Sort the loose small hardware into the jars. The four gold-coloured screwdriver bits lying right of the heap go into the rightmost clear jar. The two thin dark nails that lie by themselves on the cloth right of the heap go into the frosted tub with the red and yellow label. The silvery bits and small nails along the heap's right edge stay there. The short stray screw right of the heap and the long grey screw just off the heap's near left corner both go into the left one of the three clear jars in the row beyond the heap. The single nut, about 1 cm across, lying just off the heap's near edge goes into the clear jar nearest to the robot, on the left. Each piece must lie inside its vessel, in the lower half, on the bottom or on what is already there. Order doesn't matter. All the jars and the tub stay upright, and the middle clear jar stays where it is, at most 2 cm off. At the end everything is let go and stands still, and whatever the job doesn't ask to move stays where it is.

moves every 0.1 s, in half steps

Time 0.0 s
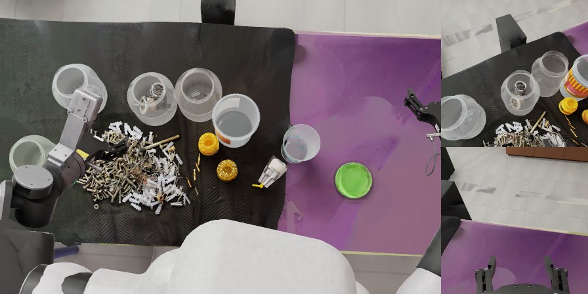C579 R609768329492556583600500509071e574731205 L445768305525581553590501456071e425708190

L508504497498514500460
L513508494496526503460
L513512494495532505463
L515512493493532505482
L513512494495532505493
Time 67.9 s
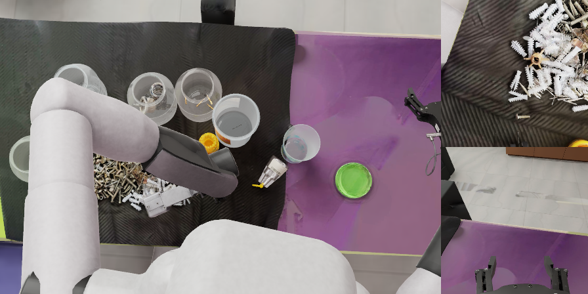C579 R609768329492556583600500509071e574731205 L498819282500600500460500592009e445694296

L498510498
L498506500
L500506498
L500508498e492514489
L500510498e492516489
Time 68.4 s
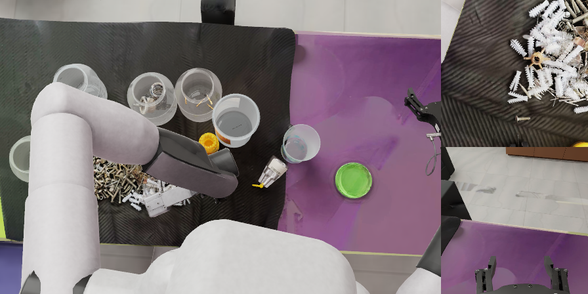C579 R609768329492556583600500509071e574731205 L498820282500600500460500592009e445696295

L497510496
L498508500
L498508500
L500508500
L500504498
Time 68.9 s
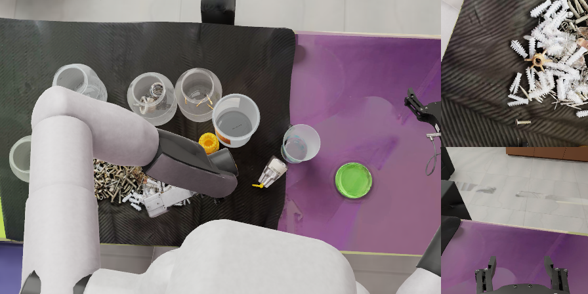C579 R609768329492556583600500509071e574731205 L498822282500600500460500591009e444697294

hold
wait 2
L500502498500502500495
L500502498500502500495
L500502498500500500495
hold
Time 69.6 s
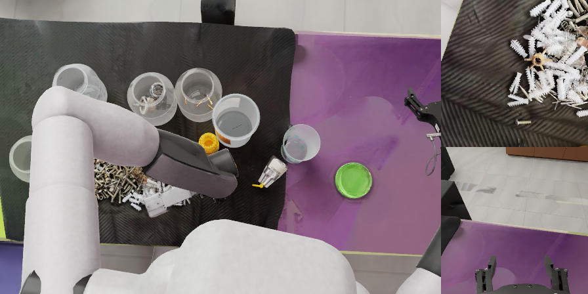C579 R609768329492556583600500509071e574731205 L498822282500600500460500592000e444697294

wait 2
L498494498500500500508
L498486498
L498470500
L500460502
L503472504
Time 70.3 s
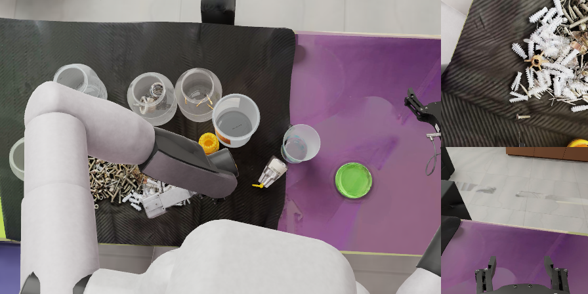C579 R609768329492556583600500509071e574731205 L497817282500600500460500592000e443695295

L501490504
hold
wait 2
L498476500
L500454500
L505430507500490500500
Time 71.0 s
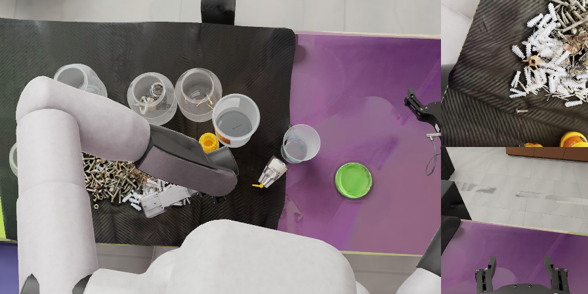C579 R609768329492556583600500509071e574731205 L497810282499600499459500591000e440691296

L506414511500478500500
L513414528502474498500
L515420542502474498500
L524422567502470498500
L531422584502468498500
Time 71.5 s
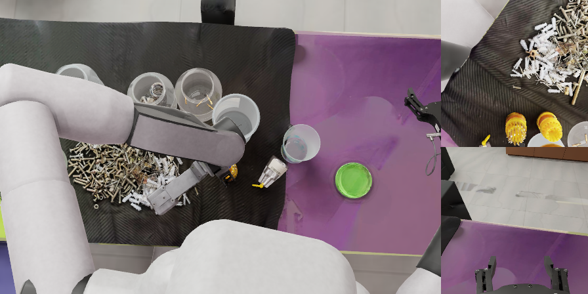C579 R609768329492556583600500509071e574731205 L501789291500600498437501578000e434682299

L533422596504466499500
L531424598504466499500
L525444575504474499500
L518464554504484499500
L515474538502486500500
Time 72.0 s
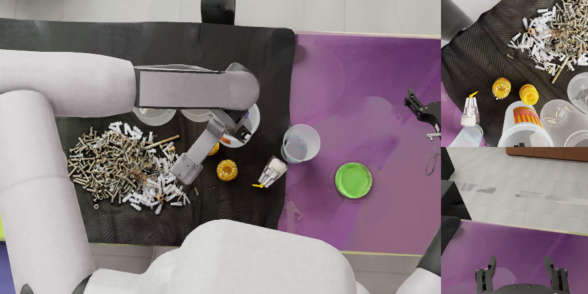C579 R609768329492556583600500509071e574731205 L506775308500600499420500561000e435674301

L515472540502486500500
L511482527502492500500
L504492511
hold
hold
L494502491500504500514
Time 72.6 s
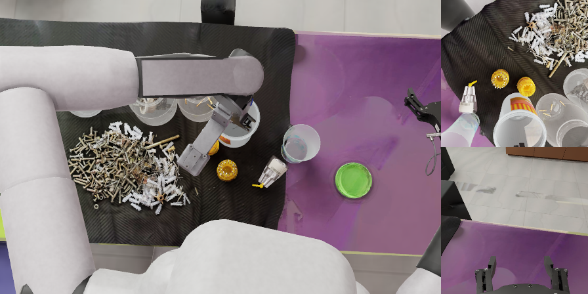C579 R609768329492556583600500509071e574731205 L508772312500600500418500557000e436672302

L487502482500510500509
L481504475498512500505
L481504475498512500500
L481504475500512500500
L482506477500510500500
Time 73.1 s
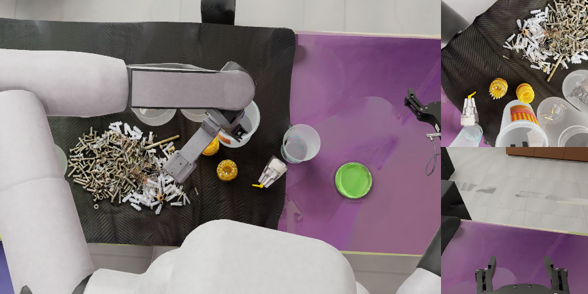C579 R609768329492556583600500509071e574731205 L504773307500600501424500565009e432672301

L484506476498510500500
L489504484498506500500
L491502485498506500500
L489504486500508500500
L489504484500506500500
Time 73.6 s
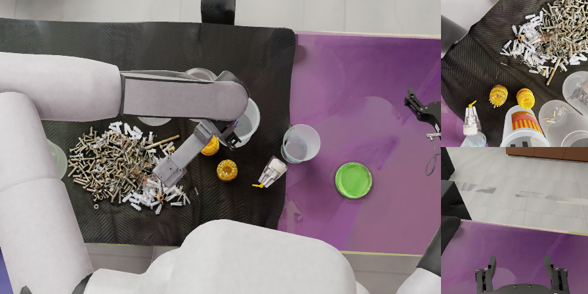C579 R609768329492556583600500509071e574731205 L502774304500600501428500570009e430672300

L489504482498506500500
L489504486498506500500
L490504488498506500500
L492504487
L492502487500504500500
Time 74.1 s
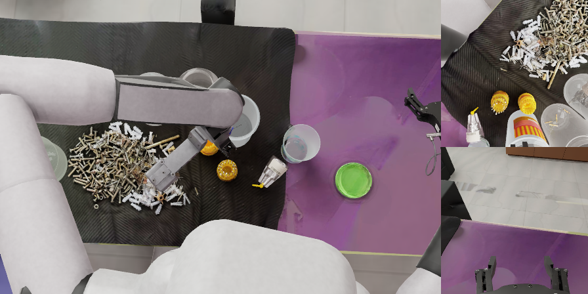C579 R609768329492556583600500509071e574731205 L499774301500600500431500573009e428672299

L492502489
L494504489500504500500
L494504491
L492502489498504500500
L492502489
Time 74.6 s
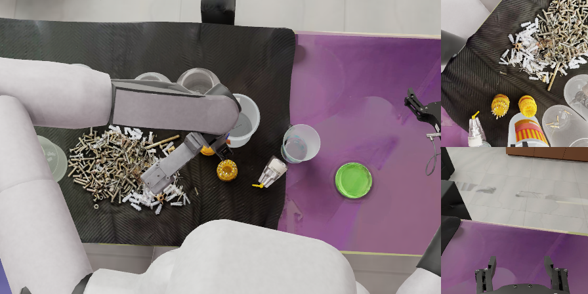C579 R609768329492556583600500509071e574731205 L498774299501600500434500575009e427672298

L492502489498504500500
L494504491500504500500
L492504491500504502500
L492502489498504500500
L495502493
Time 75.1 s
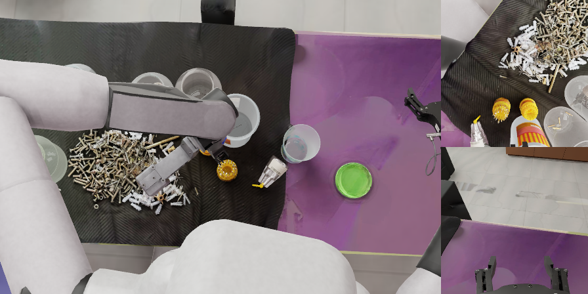C579 R609768329492556583600500509071e574731205 L497775298501600500437500577009e426672298

L497502494
L497502496
L497502496
hold
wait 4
L499512496500502502500e506506501
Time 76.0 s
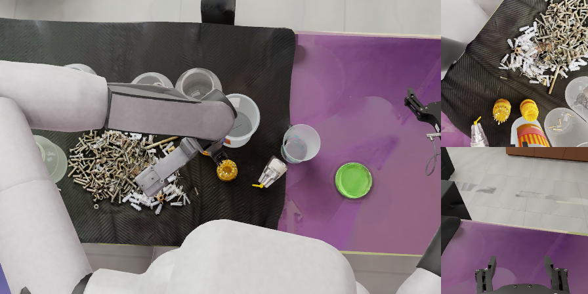C579 R609768329492556583600500509071e574731205 L496775297500600500437500578009e426673298

L500546490500504502500e519520505
L500586480500508502500e534536506
L496616464499514504500e545552504
L493632450499522504500e553562501
L492632443498526502500e554564495
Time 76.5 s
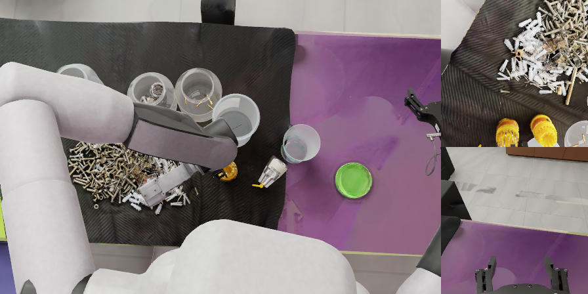C579 R609768329492556583600500509071e574731205 L496800290499600501448499585009e435683298

L491616439498526500500e549558491
L495590446498524498500e541548489
L497556462498516500500e527530491
L497522484498506500500e511514496
L502504498
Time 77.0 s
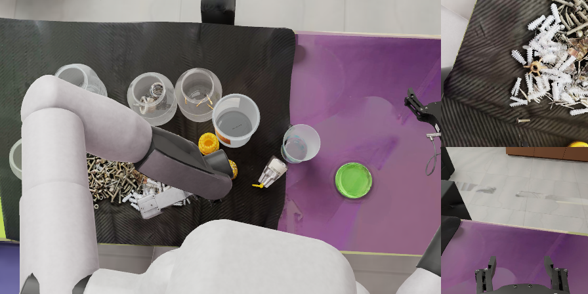C579 R609768329492556583600500509071e574731205 L495816281500600499461501592009e442692297

L501500504
L501500506
L501500506
hold
hold
hold
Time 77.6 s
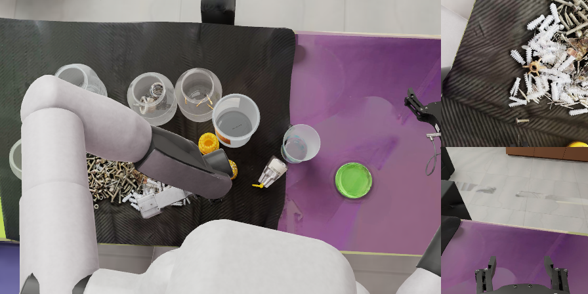C579 R609768329492556583600500509071e574731205 L495816281500600499461501592009e442692297

hold
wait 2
L500506500
L500510500
L500512498
L499512496e494518489
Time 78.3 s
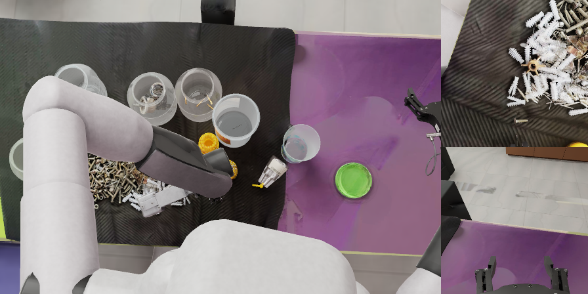C579 R609768329492556583600500509071e574731205 L496817282501600500461500592009e443693296

L499512496e492520487
L497510494
L497510496
L498510498
L499510496
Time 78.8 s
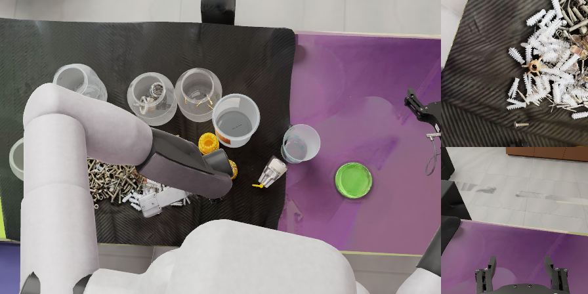C579 R609768329492556583600500509071e574731205 L496820282500600500461500592009e442696295

L499510496
L497512496
L497510496e496514490
L499508496e494514491
L497508494
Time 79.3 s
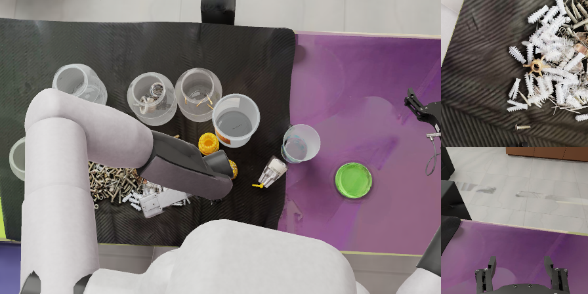C579 R609768329492556583600500509071e574731205 L496822282501600500461500592009e442697293

L497506496
L497504496
L497504496
L497504496
L497504496
L497504496
L497504496
L497504496
L497506496
L497506496
L497506496
L497504496
L497504496500500500495
L497504496500500500495
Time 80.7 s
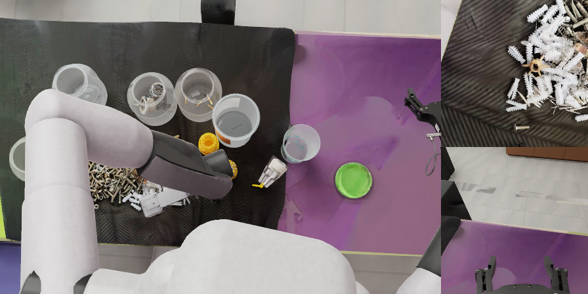C579 R609768329492556583600500509071e574731205 L496822282501600500461500592004e442698293

L497502494
L497502496
L497502496
L497502496
L497502496
L497502496
L497502496
L497502496
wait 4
L497492496
L497484496
L500468500
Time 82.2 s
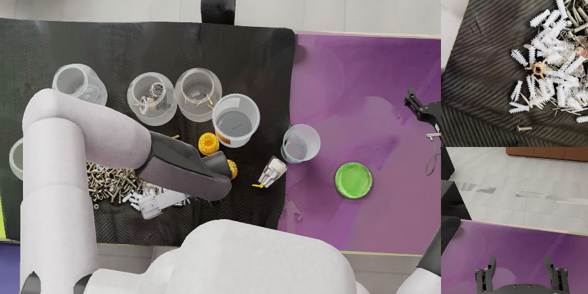C579 R609768329492556583600500509071e574731205 L495820281500600499461501592000e441697293

L501458504
L503472506
L503490504
L500496502
hold
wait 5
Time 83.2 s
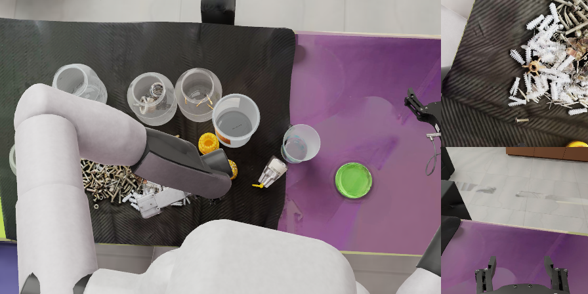C579 R609768329492556583600500509071e574731205 L495816281501600500461501592000e438694295

hold
L500478500
L500456500
L505430507500490500500
L506414513502478500500
L515418530502476498500
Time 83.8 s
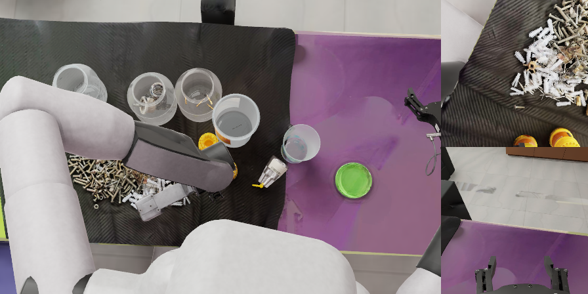C579 R609768329492556583600500509071e574731205 L495801282499600499452500587000e433688296

L519428539500476498500
L528428566502472500500
L535426583504468499500
L537426597504466497500
L539428597504466497500
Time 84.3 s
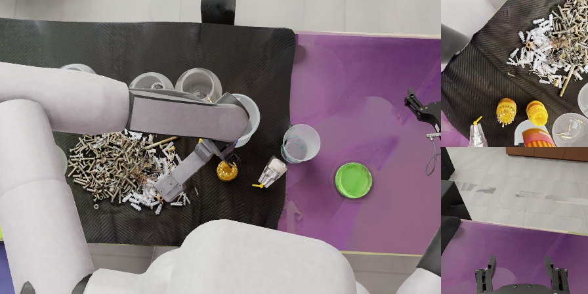C579 R609768329492556583600500509071e574731205 L502782299500600498429501570000e432679299

L532442580504474499500
L527458560504480499500
L519468548502484500500
L518470544502486500500
L511484527502492500500
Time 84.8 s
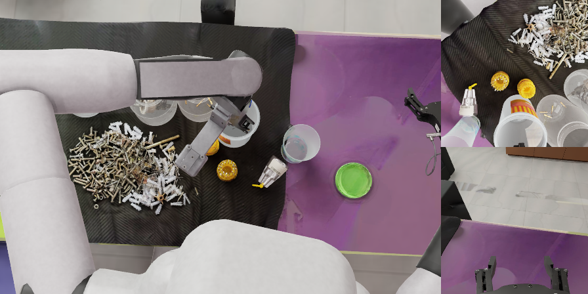C579 R609768329492556583600500509071e574731205 L507773312500600500418500558000e435674301

L506496511
L500500502
L500500500
hold
L503512506
L506522511
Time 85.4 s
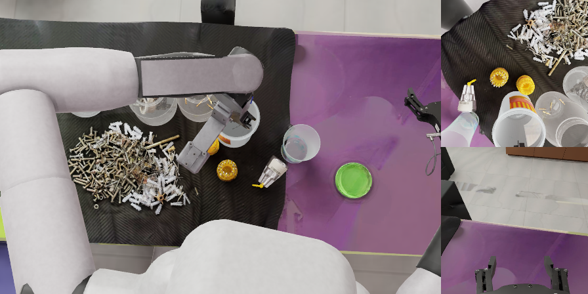C579 R609768329492556583600500509071e574731205 L508773314500600501418500557000e436674301

L506528511
L506530509
L504530510
L506530509
L506530509
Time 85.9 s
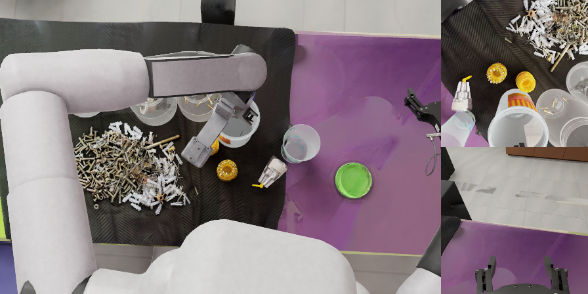C579 R609768329492556583600500509071e574731205 L510780317501600501418500557000e440678302

L506530509
L503520506
L500522502
L500528502
L500532500
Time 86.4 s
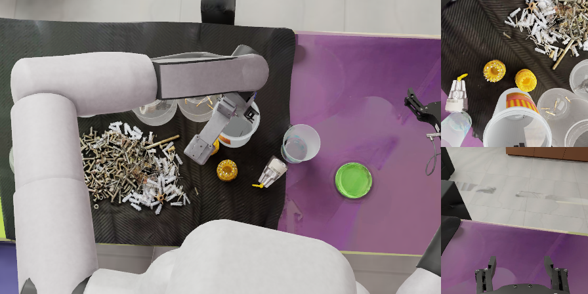C579 R609768329492556583600500509071e574731205 L510786319501600501418500557000e443681301

L502532500
L502532500
L500522498
L499514496
L500512498
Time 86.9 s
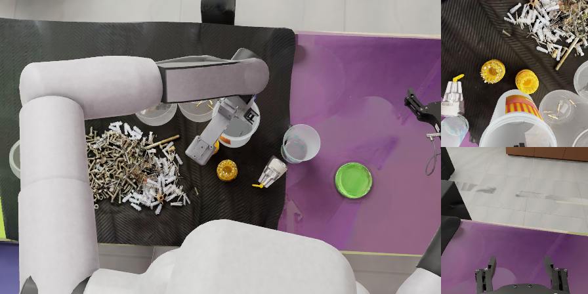C579 R609768329492556583600500509071e574731205 L510790319500600500418500557000e445684301

L500516498
L500518498
L501516496500500500510
L502512498500500500510
L500506498498500500507
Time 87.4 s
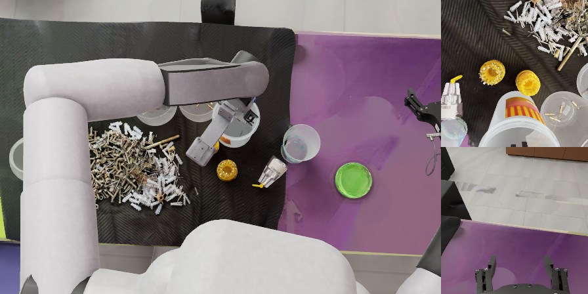C579 R609768329492556583600500509071e574731205 L510793319500600500418500557008e445685300

L500500498
L502478498
L502456500500498500500
L498448500502488500500
L495450495502480500500
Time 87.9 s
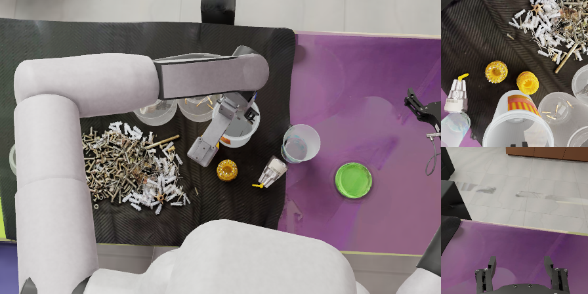C579 R609768329492556583600500509071e574731205 L510785318500600499415500552009e442681301

L483454473502470500500
L472454456502464500500
L466458443500464498500
L466458443500464498500e448464491
L474470458500472500500e467460498
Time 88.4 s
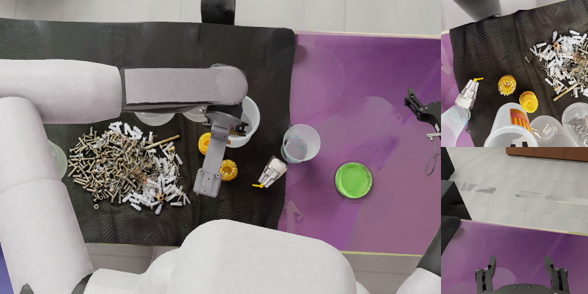C579 R609768329492556583600500509071e574731205 L503775306500600500402501522009e430676299

L480480477502484502500
L490492490500492500500
L497498494
hold
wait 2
L499514496500496500500e500508498
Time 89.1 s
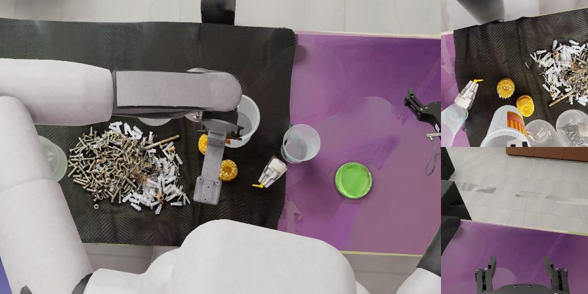C579 R609768329492556583600500509071e574731205 L501773304500600500401500517009e427673298

L495548481496484499500e497528492
L486592458493468497500e493552483
L471626438491458497500e489570471
L454642423494454501500e487580462
L441642417497456505500e486580456
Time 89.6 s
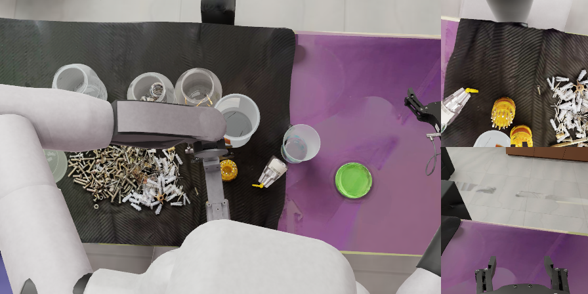C579 R609768329492556583600500509071e574731205 L496799294504600499402503483009e425687293

L438626413499464506500e488570455
L441598427501472508500e491554461
L458560448501484506500e493534473
L481526475e496514487
L495508493
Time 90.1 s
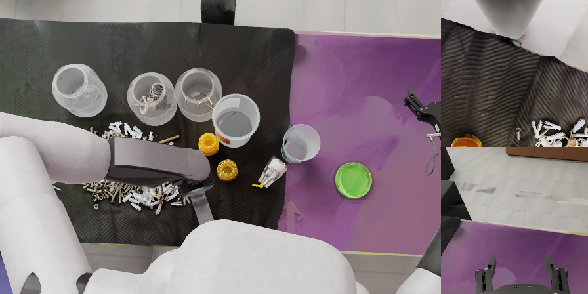C579 R609768329492556583600500509071e574731205 L487815281500600500406500466009e423698285

hold
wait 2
L500508500
L500512500
L502512498
L501510496
